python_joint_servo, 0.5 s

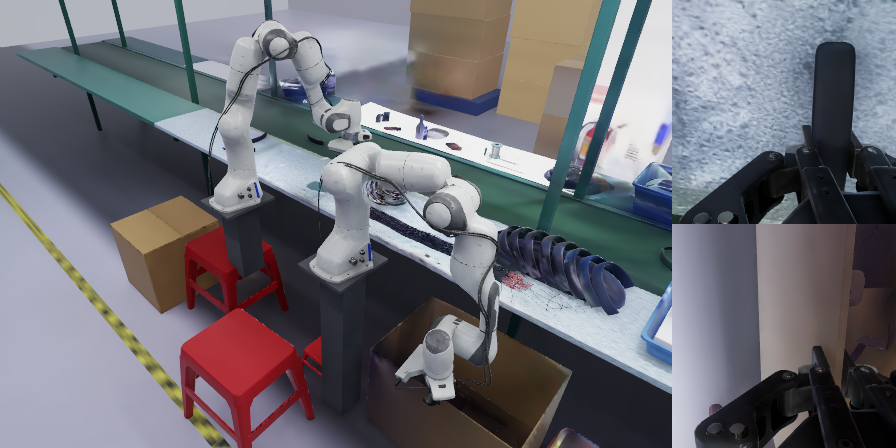R joints -80 78 -10 -101 94 158 -87, -32 -726 407, 23 1 -97, 97 0 23, 12. L joints -44 17 15 -143 -13 159 -31, 418 91 769, 0 0 -100, -21 98 0, 23. Camera -917 -1127 1675, 60 59 -54, 70 -71 0
right.servo_j([-1.392, 1.370, -0.173, -1.769, 1.640, 2.755, -1.518])
right.gripper.move(0.012)
left.servo_j([-0.766, 0.289, 0.256, -2.492, -0.220, 2.776, -0.546])
left.gripper.move(0.023)

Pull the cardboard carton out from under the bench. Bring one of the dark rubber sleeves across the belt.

right.servo_j([-1.426, 1.292, -0.231, -1.842, 1.581, 2.694, -1.526])
right.gripper.move(0.000)
left.servo_j([-0.750, 0.321, 0.241, -2.479, -0.241, 2.798, -0.526])
left.gripper.move(0.001)
